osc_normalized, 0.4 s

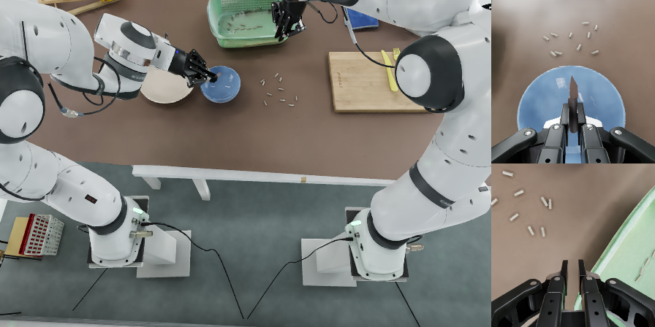R 566 -82 122, -8 23 -97, 72 69 11, 15. L 417 127 88, 7 -76 -65, -100 -10 0, 11. Camera -199 -11 923, 37 2 -93, 5 -100 0

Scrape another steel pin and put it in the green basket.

[-0.100, -0.016, -0.134, -0.040, -0.001, 0.062, 0.68, 0.000, 0.000, 0.000, 0.000, 0.000, 0.000, 1.00]
